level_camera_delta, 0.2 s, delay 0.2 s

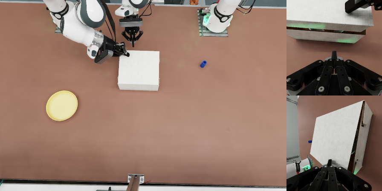R -91 787 509, 71 70 4, -70 71 -3, 1. L -62 832 607, 3 85 -52, -100 0 -4, 1. Camera 927, 0 95 32, 100 0 0

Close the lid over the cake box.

R499521495499501501499 L501500501499501500501
